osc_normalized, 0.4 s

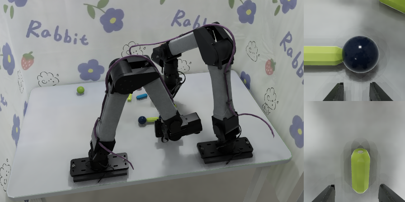R 295 -87 48, -4 -2 -100, 76 -65 -2, 37. L 169 -35 20, 82 1 -58, 0 -100 -2, 22. Camera -660 162 864, 75 -13 -65, -17 -99 0

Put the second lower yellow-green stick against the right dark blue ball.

[0.001, -0.002, -0.087, 0.003, -0.012, -0.008, 0.19, 0.000, 0.000, 0.000, 0.000, 0.000, 0.000, 0.52]
